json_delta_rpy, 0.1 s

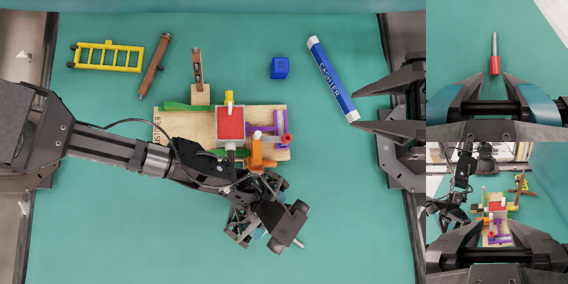R 16 -215 248, 8 93 -37, 100 -8 1, 35. L -162 -112 38, -38 -51 -77, -80 60 -1, 30. Camera -130 10 673, 22 0 -98, 0 -100 0

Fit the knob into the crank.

{"right": {"grip": 0.58}, "left": {"position": {"x": -2.0, "y": -2.2, "z": -3.1}}}
